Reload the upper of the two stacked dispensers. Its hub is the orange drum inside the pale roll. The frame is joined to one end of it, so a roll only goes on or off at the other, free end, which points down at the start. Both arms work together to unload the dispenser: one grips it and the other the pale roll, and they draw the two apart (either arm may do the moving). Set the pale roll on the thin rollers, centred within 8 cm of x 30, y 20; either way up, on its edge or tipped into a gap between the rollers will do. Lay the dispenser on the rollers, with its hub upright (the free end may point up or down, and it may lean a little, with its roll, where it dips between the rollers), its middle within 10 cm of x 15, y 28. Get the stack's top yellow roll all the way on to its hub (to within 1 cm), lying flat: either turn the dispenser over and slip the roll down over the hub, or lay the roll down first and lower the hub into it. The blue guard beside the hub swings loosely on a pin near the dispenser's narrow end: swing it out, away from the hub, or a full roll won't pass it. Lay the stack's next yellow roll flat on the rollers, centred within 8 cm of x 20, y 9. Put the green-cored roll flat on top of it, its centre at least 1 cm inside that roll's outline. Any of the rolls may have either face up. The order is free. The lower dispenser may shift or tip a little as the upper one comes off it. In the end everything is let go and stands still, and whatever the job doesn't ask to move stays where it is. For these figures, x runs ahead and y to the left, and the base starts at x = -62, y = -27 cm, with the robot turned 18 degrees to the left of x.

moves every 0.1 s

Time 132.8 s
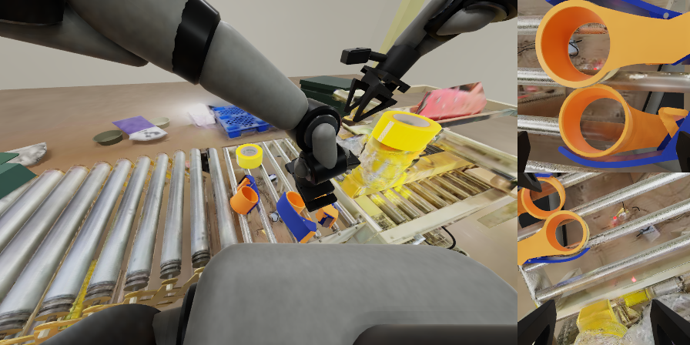C544 R561540346465594502507500600060e610503261 L535582315527592529531520407089e459489284

hold
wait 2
R513495495 L505502500496500500500
R526488490 L511504499491500500500
R533484489 L514505502490499500500e522495500
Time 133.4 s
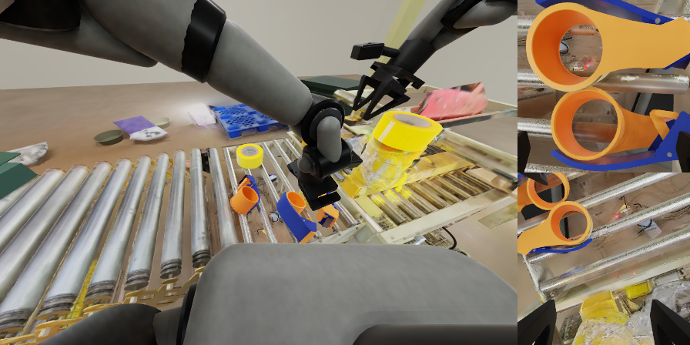C544 R567535344466594502507500600060e610501258 L538580315527594521531512406089e461488286

R533485488 L514506501490499501500e526491496
R532488487 L515504501491500501500
R532488487500501500500 L515504502491500501500
R532490487500505500500 L514505501490500501500e520502504
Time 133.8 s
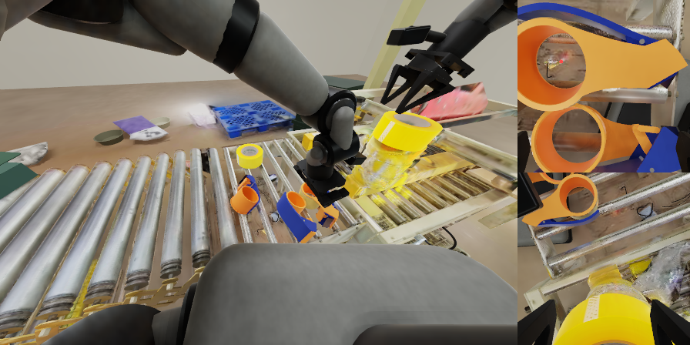C544 R580530339466594503509500600060e611499250 L543581315525596508532499405089e469487287

R532492487500507500500 L514505500490499501500e521502504
R531493488500507501500 L512504501491499501500
R520496492500504501500 L508504500494500501500
R515498492500503500500 L508504500495500500500
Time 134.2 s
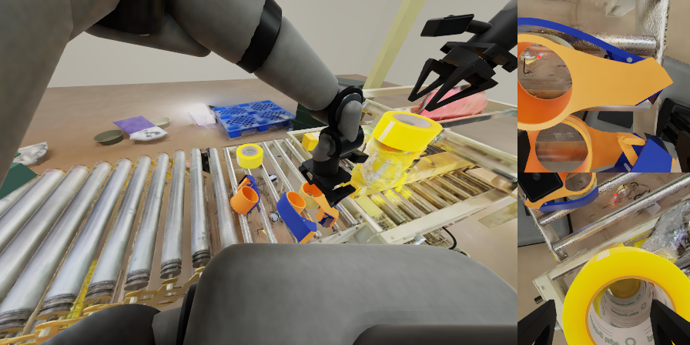C544 R591527336466594506518500598060e611497243 L547583315524597497533489406089e475488289

R514499492500502500500 L508503499495500500500
R516499492499503500500 L508503501495500500500
R513500494499503501500 L507503501496500500500
R509501495 L506503501497500500500
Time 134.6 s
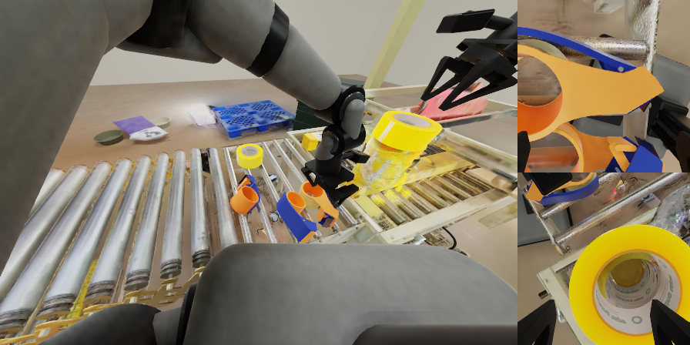C544 R596525333467594507522500598060e611497241 L549583315524597492533484407089e477490291

R508501496500501500500 L505502501
R507501496 L504501501498500500500
R506502496500501500500 L504501501
R506502497 L504502501498499500500
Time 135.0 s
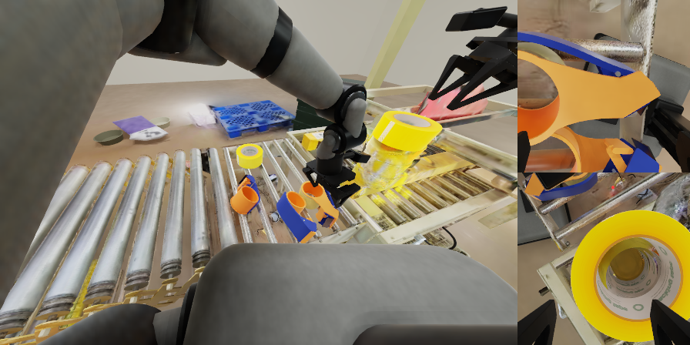C544 R598525332467594508523500597060e610497239 L550583315523597489533482408089e478491292

R505502497499501501500 L503502501
R505502497 L504501501498500500500
R504501497499501501500 L503501501e500507506
R502503498 L503501501e499506505
